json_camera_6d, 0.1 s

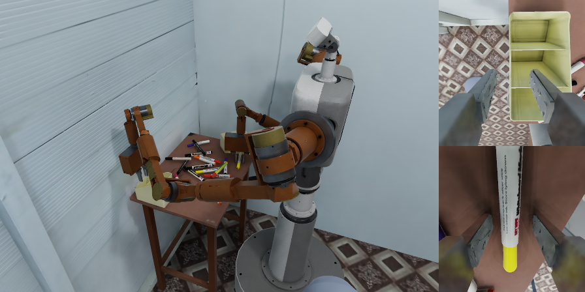R 106 74 1582, 1 83 56, 99 8 -13, 35. L -316 125 1263, 6 84 54, 39 -52 76, 29. Camera 971, 0 -83 -56
{"right": {"position": [0.106, 0.074, 1.582], "rotation": [0.152, -0.549, 0.822, 0.988, 0.080, -0.129], "gripper": 0.035}, "left": {"position": [-0.316, 0.125, 1.263], "rotation": [-0.918, -0.163, 0.361, 0.391, -0.521, 0.758], "gripper": 0.029}}

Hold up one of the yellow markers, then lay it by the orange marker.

{"right": {"position": [0.106, 0.076, 1.585], "rotation": [0.150, -0.553, 0.820, 0.989, 0.086, -0.124], "gripper": 0.000}, "left": {"position": [-0.316, 0.125, 1.263], "rotation": [-0.918, -0.164, 0.362, 0.392, -0.521, 0.758], "gripper": 0.029}}
